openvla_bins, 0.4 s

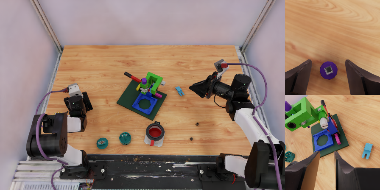R 226 -41 883, -77 -43 47, 63 -37 68, 27. L -325 45 1056, -30 -44 85, 93 -32 17, 59. Camera 954, -2 -52 -86

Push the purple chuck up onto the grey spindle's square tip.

128 128 128 128 128 128 82 128 129 128 128 128 128 171
